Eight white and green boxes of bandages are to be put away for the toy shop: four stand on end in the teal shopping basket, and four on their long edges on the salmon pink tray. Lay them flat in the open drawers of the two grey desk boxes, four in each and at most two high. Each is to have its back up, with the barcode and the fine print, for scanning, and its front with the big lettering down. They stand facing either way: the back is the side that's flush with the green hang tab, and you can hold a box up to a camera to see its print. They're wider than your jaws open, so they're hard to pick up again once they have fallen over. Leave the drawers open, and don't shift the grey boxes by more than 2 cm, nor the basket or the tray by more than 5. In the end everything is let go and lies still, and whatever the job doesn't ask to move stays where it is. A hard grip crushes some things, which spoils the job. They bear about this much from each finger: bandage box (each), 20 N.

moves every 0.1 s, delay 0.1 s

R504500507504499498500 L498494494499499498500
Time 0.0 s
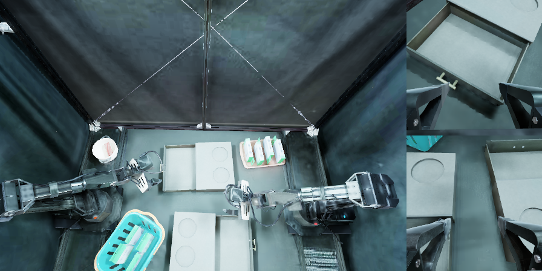C564 R523752302435575509493506400063 L450758327560575527450509586064

R508500515508498496500 L496489487497499496500
R513499525513497494500 L495482479496500493495
R515497533515498493500 L493479474494500491495
R518497537516497492495 L491478470492500491490
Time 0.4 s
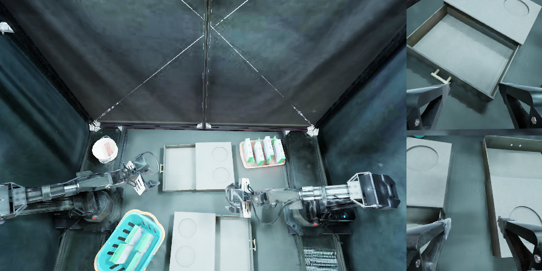C564 R525753306439578515499518402063 L449754322564573525449516585061

R518496538517496491495 L490479468491500491490
R518496538516496489490 L490482467490501492490
R518496537515496488490 L490485467491503493490
R516494536514495488490 L490487468490503495490
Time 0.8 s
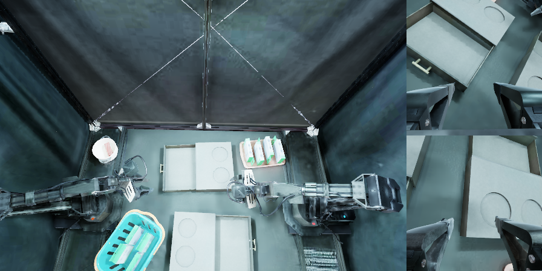C564 R532754318449581528511538408053 L446746311572567516452532581047

R514493536513494488490 L490489468490504497490
R513493535512494487490 L491490470489504499490
R513493535511494486490 L491491470489505501493
R513495533509492485493 L492489472489504503500
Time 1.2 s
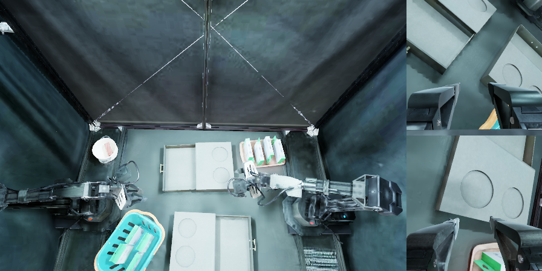C564 R538754329460584537528549418039 L442743299574567504456545577034

R513495533508492485500 L493487471489504504500
R512496531506492484500 L494488472490504506500
R511496530505491484500 L494489473491504508500
R511497529504490484500 L494491475492503510500
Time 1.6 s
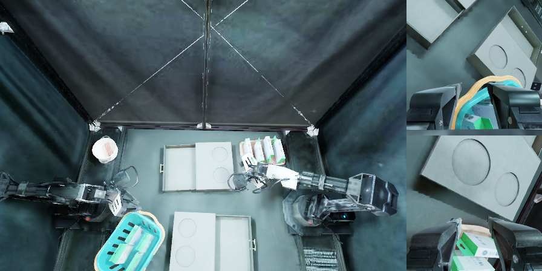C564 R543754339474587541550549428034 L438741288569571490455554571032

R511497528503489485500 L495493477493502512500
R511498527501488485500 L496494478494501513500
R511497526500488486500 L496496479495501514500
R510497525499487486500 L496496481497500514500
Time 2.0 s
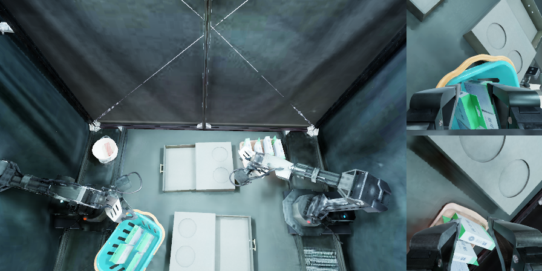C564 R547756346486590540570538440034 L435740280557580481447553566032

R509498524498486487500 L496497482498499515500
R509499522497486487500 L497499484499498515500
R508498521496486488500 L498499485500498515500
R508498519495485489500 L498499486501497515500
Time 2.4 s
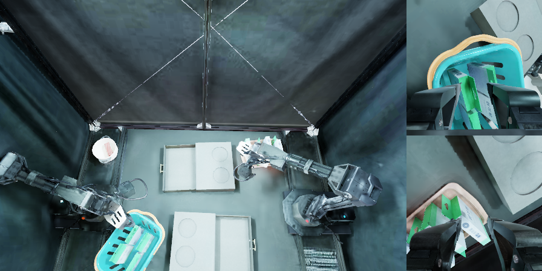C564 R551758353495593535587522455034 L433741273541589480436544563032

R508498518494484490500 L498500487501496514500
R507499517493484491500 L498501489502495514500
R507499517493484492500 L499501490503495514500
R506500515493484493500 L500501491504494514500
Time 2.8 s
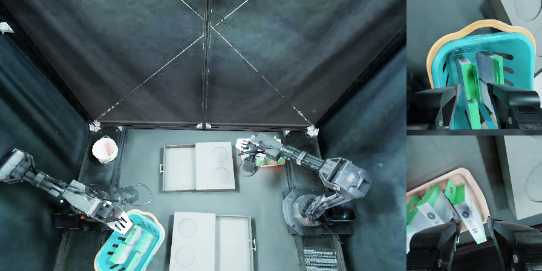C564 R554759357501596527597506475034 L431742269524595483425530559032

R505499513492484493500 L499501491504494513500
R503497509495490496500 L500499494503496508500
R503497509495490497500 L501499495503496507500
R503497509494488498500 L501499496504496507500
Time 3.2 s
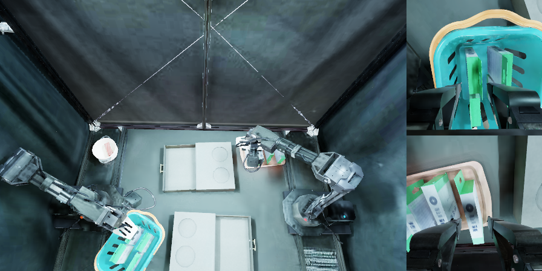C564 R556761360505598519600496493034 L430743267510599488417515554032

R503497508495490498500 L502499496503496506500
R503497508496492498500 L502499497503497505500
R503498508495492498500 L502499497503497505500
R502497507496494499500 L502498497502498503500
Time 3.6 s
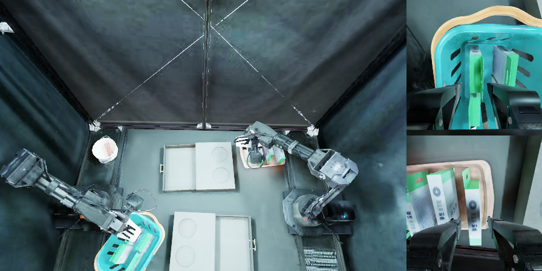C564 R557762361507599513599492507034 L430745265502600492414506550032

R502496507498498500500 L501498497501500502500
R501496506499499500500 L501498497
R501496505 L502498498
R501495504 L503497498
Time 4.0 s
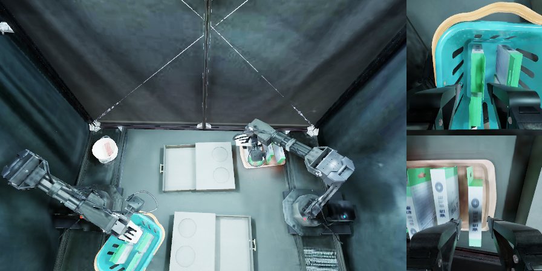C564 R558763362508599509599491511034 L430745265499600494413502550032

R501494504 L503496499
R501494504 L503496499
R500494503 L503496499
R500494503 L503496499
R501495502 L502497499
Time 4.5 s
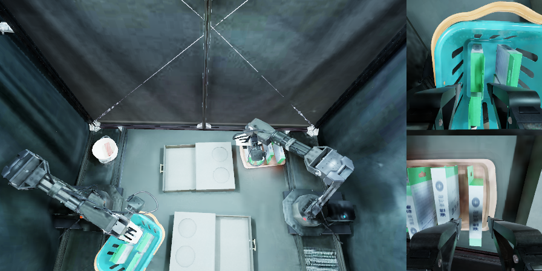C564 R558763362508599509599491511034 L430745264499600494413502550032

R501496502 L501498500
R500497501
R500497501
R499497501
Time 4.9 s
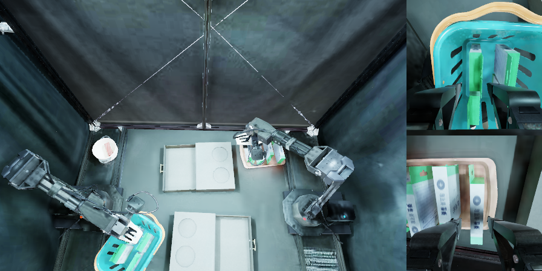C564 R558762363508599509599491511034 L430745264499600494413502550032

R500498500
hold
hold
hold
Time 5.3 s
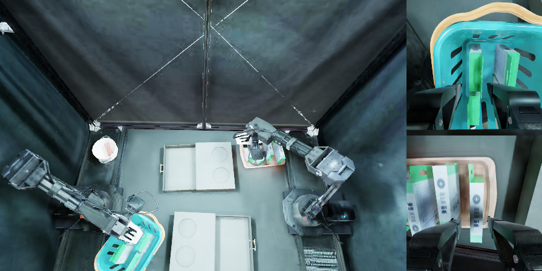C564 R558761363507599509599492511034 L430745264499600494413502550032

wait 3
R501506501 L500508499
R500511502 L499516497
R501518502 L498527498
R502524499 L496535500502501502500
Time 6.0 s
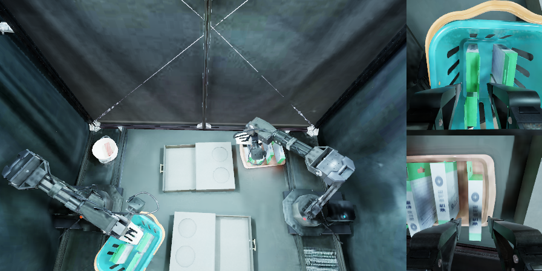C564 R557762364506599511599493511034 L431747263501600493413504550032

R504525498 L496535502502501502500
R503524498 L496533502
R503521498 L495529502
R503520497 L495526502
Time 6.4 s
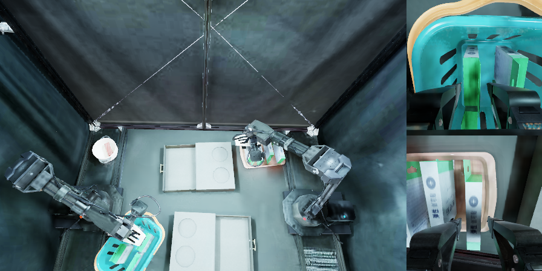C564 R557768364506599511599493511034 L431757263501600494414504550032

R503516497 L495520503
R503514497 L495515503
R504512497 L495510503
R504510497 L495508504
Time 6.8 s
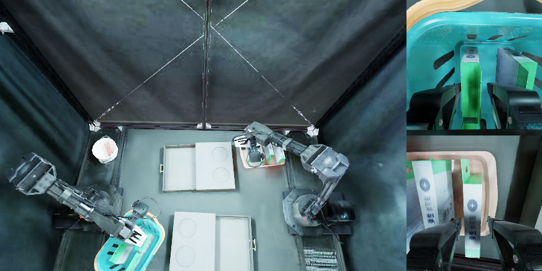C564 R557771364506599511599493511034 L431762263501600494414504551032

R504508497499500499495 L494506504501500503495
R503508497499500499495 L495506504501499502495
R503507496499500499490 L495505503501499502490
R502505497499500499490 L494505504501500502490
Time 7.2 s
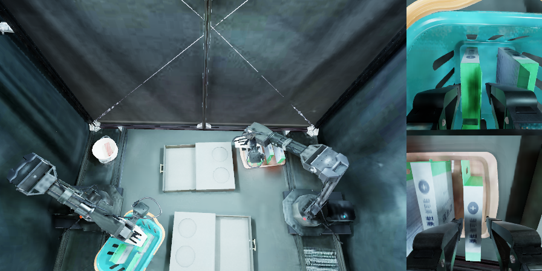C564 R558772364506599511599493511028 L431762263500600494414503550026

R501504499499500499490 L496504503501500502490
R500502499500500500490 L497503502500500501490
R500501499500500500490 L499502501500500501491
R501501499500500500491 L498502501500500501492
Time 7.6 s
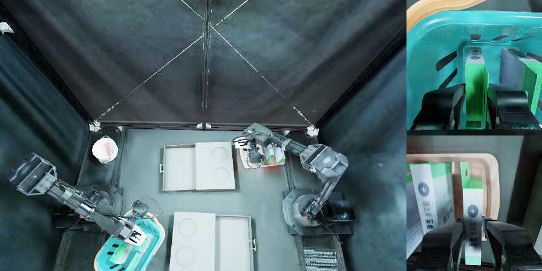C564 R558773364506599510599493511018 L430763263499600494414502551016

R501501499500500499492 L499501501500500500495
R501501500500500500495 L499501500500500500495
R501501499500500499495 L499501501500500501505
R501494499499500500505 L499490501
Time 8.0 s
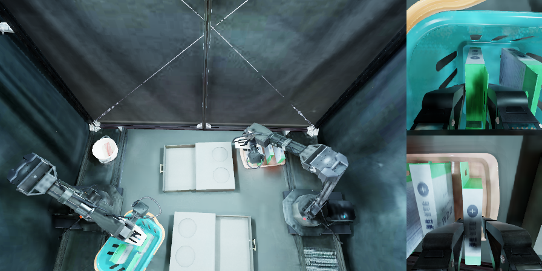C564 R558773364506599510599493511017 L430763263499600494414502551016

R501488499 L499479500
R501478500 L501462499
R498468503 L506450497
R495459505502500506500 L506442497499500497500
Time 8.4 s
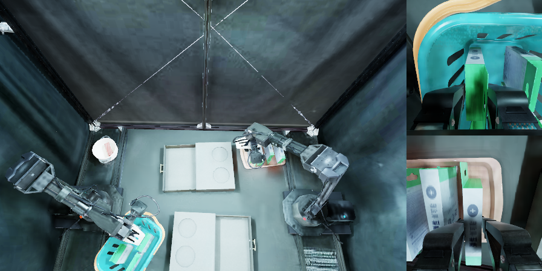C564 R560771362509599507599490512017 L428757264496600495414499551016

R494456505502500508500 L506438498499500497500
R495457506502500510500 L505439497499500497500
R495458506502501511500 L504441498
R494463505502501511500 L504449498499500497500
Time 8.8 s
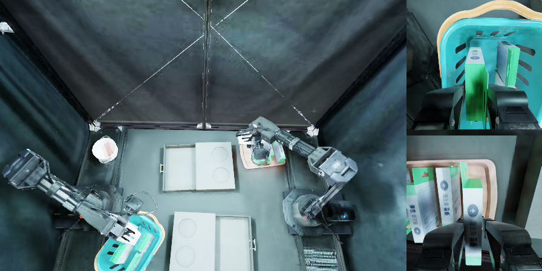C564 R559760362503600507599497512017 L429738264496600495414499551016

R494467505502500510500 L504456499499499497500
R494477504502500507500 L504471499499499497500
R495483505502500504500 L504483499
R495488505502500503500 L504490498
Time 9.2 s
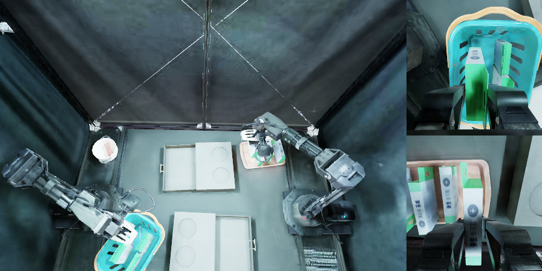C564 R559753362496600506599504511017 L429727264496600496414499551016

R494488505503500503500 L504491498499500497500
R495489505503500503500 L503494499
R495489505503500503500 L501496499
R496491503502500503500 L501498499
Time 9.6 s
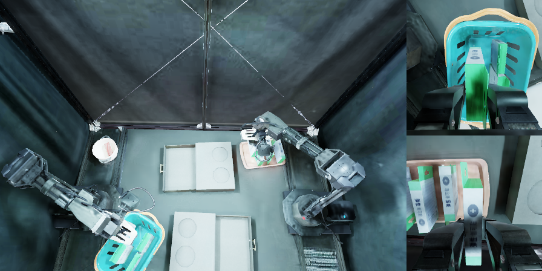C564 R559752363495600507599504511017 L430725263498600495414501550016

R497495502
R499498502
hold
hold
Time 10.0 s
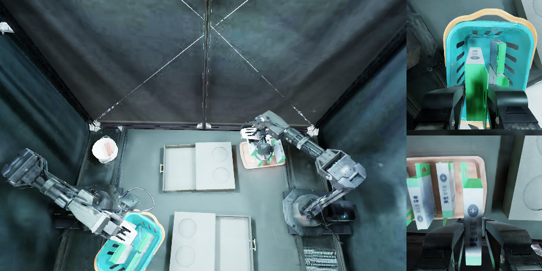C564 R558750364493599508599506511017 L430725263499600495414502551016

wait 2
R498500489498504499500 L505498508500498499500
R496500478496508499500 L510496515500497497500
R493501464493511499500 L515494525500495495500
R491504454491511498500 L518493530500495494500
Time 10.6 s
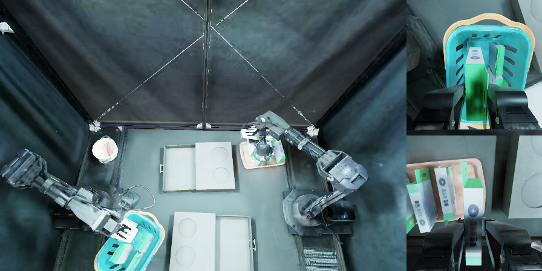C564 R557749361493599507600507503017 L432724266501600495413504550016

R492505458491509498500 L516495526500495494500
R493506458491510498500 L516496526500495494500
R494506457491512497500 L517497527500495494500
R494506457491511497500 L517498528500495494500
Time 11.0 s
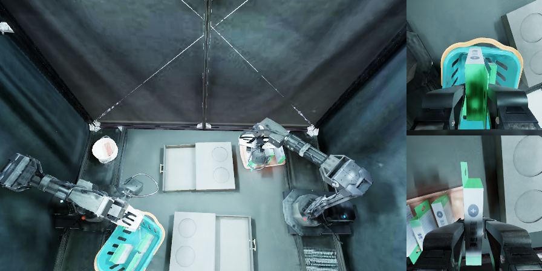C564 R554748349495600500599505488017 L437722275509599495411510545016

R494506455491510497500 L518499529500495494500
R494507453490511496500 L518501530500495494500
R494507456491511496500 L516502529500495494500
R494507455491511496500 L516504529500495495500
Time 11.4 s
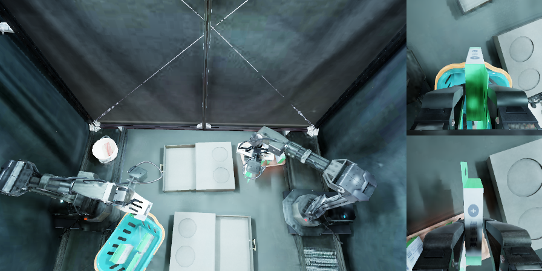C564 R551749336497600492596501472017 L444721284517598495410517540016

R494507454490512496500 L516506529499495494500
R495507456490511495500 L515508528499495496500
R495507455490511495500 L515511528499495496500
R495507453490511494500 L515513529499495496500
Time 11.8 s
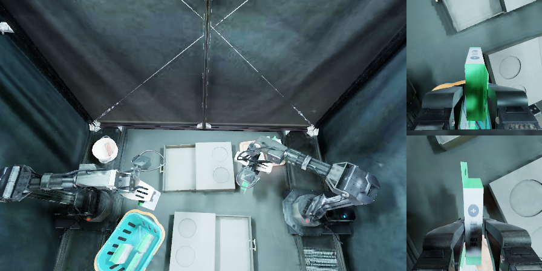C564 R548749323498599484590495458017 L450721294525597496410525535016

R495507456491510495500 L514513527499495495500
R495508455491510494500 L514515528499495495500
R495508454491511494500 L515516527498496495500
R496508456491511494500 L513516527498495496500
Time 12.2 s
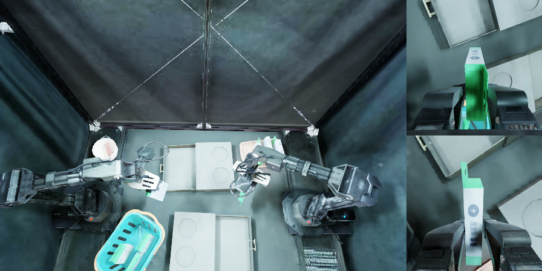C564 R546750311500597475583486446017 L456724303533594497410532531016

R496508456491511494500 L513518526498495496500
R495508455490511493500 L514520526498495495500
R496507457491510493500 L512520524498496495500
R496509456491510492500 L512522524498495495500
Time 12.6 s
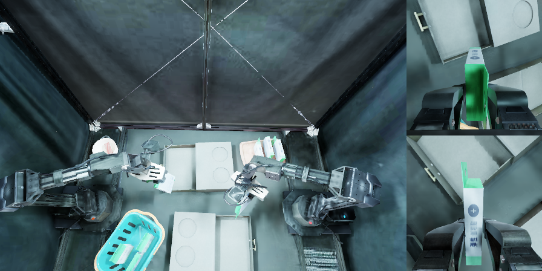C564 R543751298501594467573476435017 L461728312539592497411538526016

R496510454491511492500 L512524523498495494500
R497511456491510492500 L511524522498495495500
R498512456491510491500 L509524520498495495500
R498512456490511490500 L509525518498495494500
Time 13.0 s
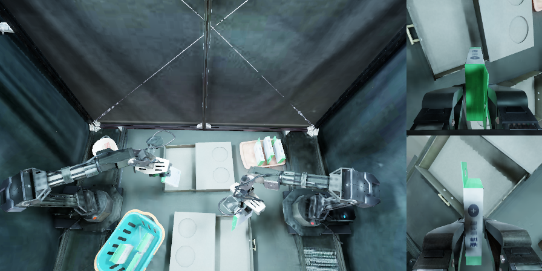C564 R541752285502591459561466428017 L466735319546589498413545521016

R498512458491509490500 L508525516498496494500
R498513457491509490500 L507526515497495494500
R498514456491511489500 L506528513497495494500
R499513460492509490500 L504525512498495495500
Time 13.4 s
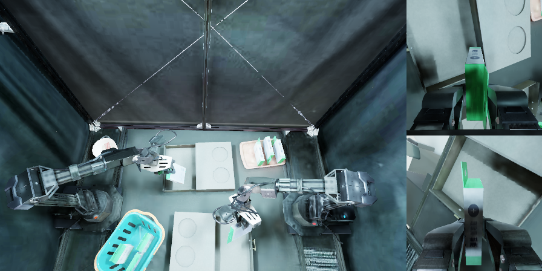C564 R538755272504587450547455424017 L470742324553585498416552516016

R500514460491510489500 L504526509497495494500
R499515458490511488500 L504528507497494493500
R501514466492508490500 L501524507497494495500
R502517467492509488500 L502524506497494494500
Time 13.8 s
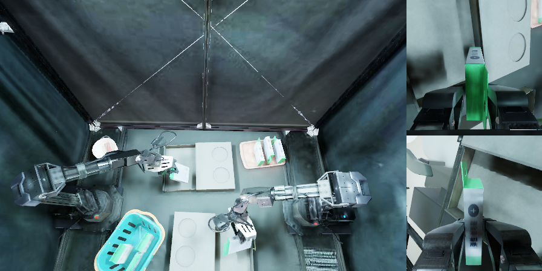C564 R536758260505581442532443424017 L473750327559581498420559511016

R501520466491512486500 L503526504496494493500
R502526467490513484500 L503528504496493493500
R504529470490512485500 L503526503495493493500
R505531477491510486500 L502523503496493494500
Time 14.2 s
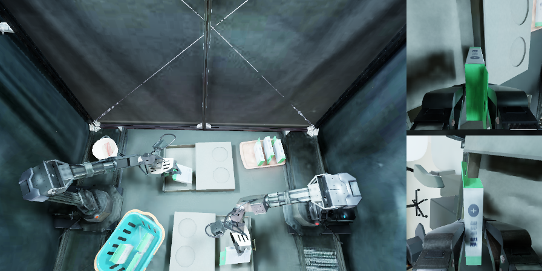C564 R535763250506574433512433427017 L476758327566575498425566508016

R506530481493508488500 L502521504496493496500
R508528485495504491500 L500518504496494498500
R508524487497502495500 L499516502497496500500
R509518490499500496500 L497512501498497501500
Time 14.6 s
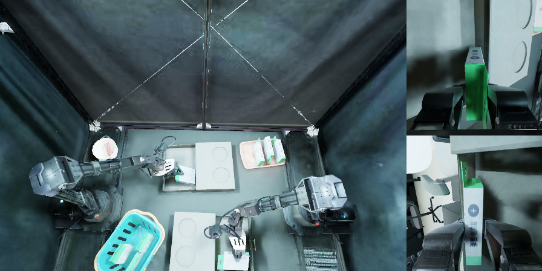C564 R535772245506568427498427432017 L478763328570571499429570502016

R509514492500499497500 L496509501
R510511493500499497500 L495507500
R509509495500499497500 L495506500
R510508496499498497534 L495505500500499501534
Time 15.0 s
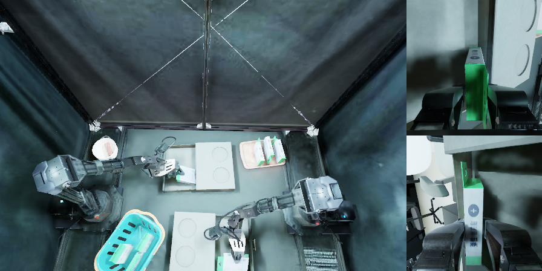C564 R535774244506568427497427432017 L479765328570571500429570500016

R510507496499498497534 L494505500500499501534
R509507496500498497522 L494504499500500501523
R509506496 L494504498499500501505
R507504497 L496503499
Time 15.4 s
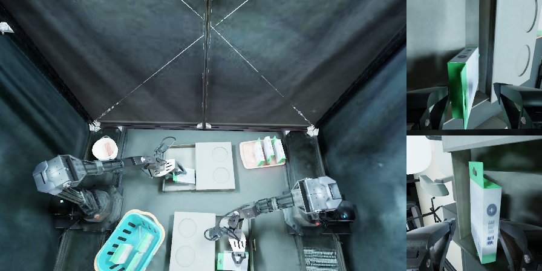C564 R535775244507568427497427432049 L479766328570571500429570500049

R506504498 L497502500
R503503499 L498501501
R502501504503500500500 L493503501500499502500
R501501508506500500500 L489505501
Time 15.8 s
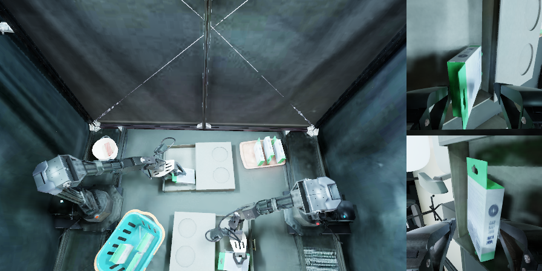C564 R537777243509568427496427432049 L478767328569572500428569500049

R500501513509501501500 L485505500500500504500
R499499515510500501500 L483503501500500504500
R498497516512500501500 L481500500501500505500
R497496517513500502500 L480496500501500506500
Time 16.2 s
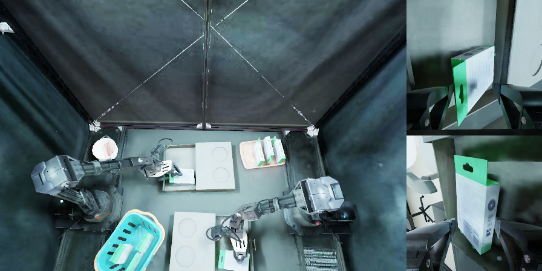C564 R539778248511575435494435424049 L472769328566576499424566499049

R495487514513499503500 L480491500501500507500
R493479512513499504500 L481488501501501507500
R492468510513499504500 L483477501501502510500
R493461509513499504500 L486467502501502512500
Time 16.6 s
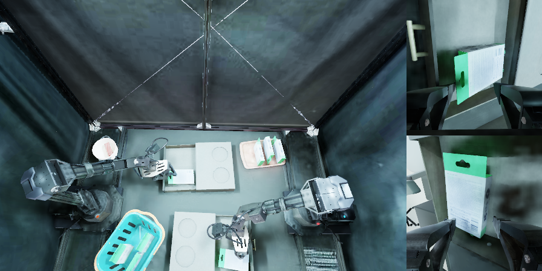C564 R540775253512584448494448415049 L465766327559581498419559496049

R493459508513499504500 L491459504503503513500
R493460507512499504500 L495458504504503512500
R493472504507499504500 L500470503504503507500
R492484502503499503500 L503484501503503503500
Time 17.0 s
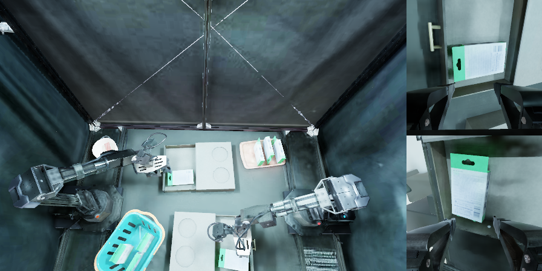C564 R540764256512591461495461408049 L461755327546589497411546496049

R491490501501500503500 L504491502
R492492501500501503500 L506492502
R492493500500501503500 L506493502
R492493499500501503500 L506493501
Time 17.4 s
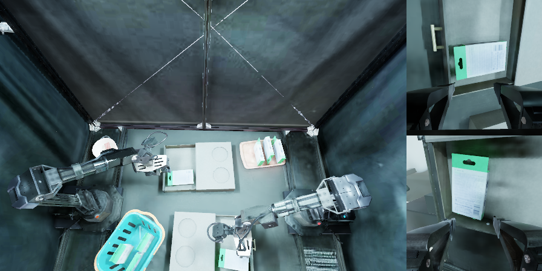C564 R539762256512592463496463407049 L460753327543590498410543499049

R493494500 L505495501
R496496500 L504497500
R498498500 L502498501
hold
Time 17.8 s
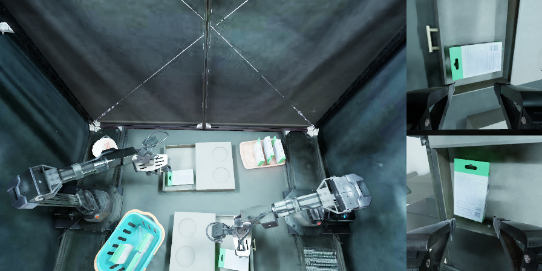C564 R538761256510592462496463407049 L462752327544590498410544499049

hold
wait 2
R504499513501496501500 L497497492500501501500
R508499526502492503500 L496494483501502502500
R512501538503491503500 L494492475501503503500
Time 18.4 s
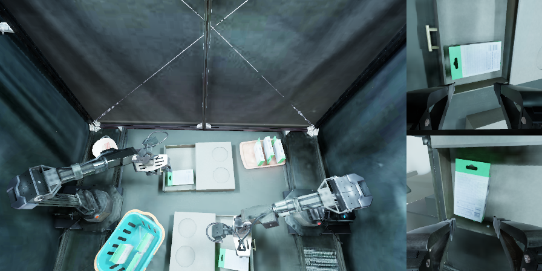C564 R538760257509593463501463407049 L462751326544590499410544499049

R516503544504491502500 L492493472501505503500
R518504543504490502500 L490495473501505504500
R518503542503490502495 L489498473501504505495
R519503542503490501495 L489498472501504505495
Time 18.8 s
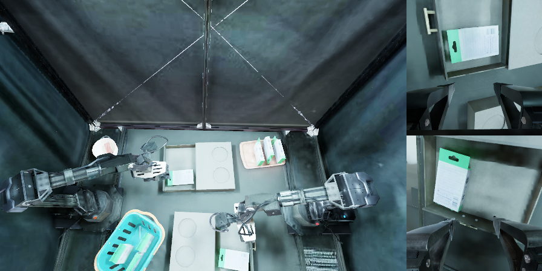C564 R540758270508594468516467407049 L461747317542591498410542504049

R519504543503490501492 L488499472501505505492
R515505530502493500494 L490502481500504505494
R516505529502493499491 L490502482500503505492
R518504533503490500494 L490501479501503505494
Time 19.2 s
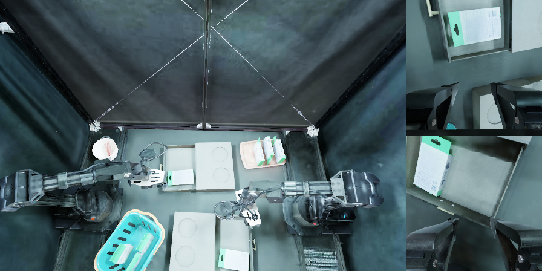C564 R543758283507596472528471409039 L459744309539592497408539509040

R519503540503489501500 L490500474501505505500
R515504528502495499500 L492501482501504504500
R516505527501494499500 L492502484501503504500
R518505530502490499500 L491501481501503505500
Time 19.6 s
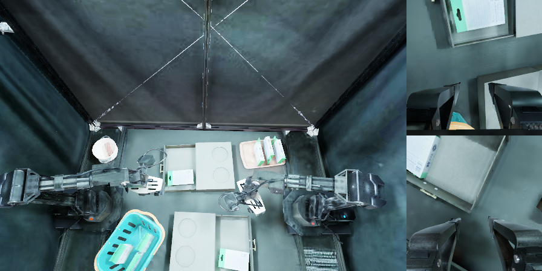C564 R547757294507597476540475412035 L456743302536593497408536513036

R519504536502490500500 L491500477501504505500
R520504538502489500500 L492499476501505505500
R519504538503488500500 L493497476501505504500
R517503534502489500500 L494498479501505504500
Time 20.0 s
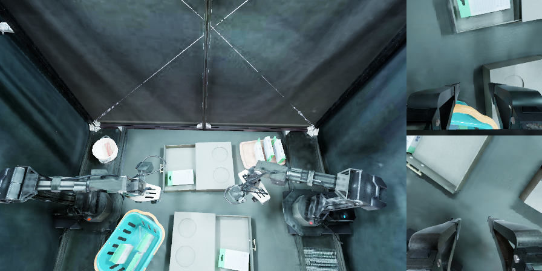C564 R551756305507598481554480418035 L454743294531595496407531517036

R516503535502489500500 L494498478501505504500
R516502537502488500500 L494498477502505504500
R514503532502490500500 L494499480502504504500
R515504532502489500500 L494500480502505505500
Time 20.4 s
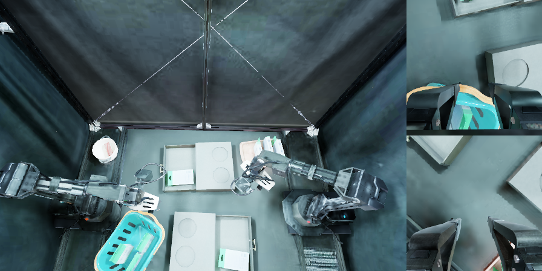C564 R555756317507599486567485428035 L452741285528596495407528523036

R515504535503486500500 L493500479501505505500
R513504529502490499500 L495501484501504505500
R513505530501489499500 L495502483501504505500
R515505533502485500500 L494502480502505506500
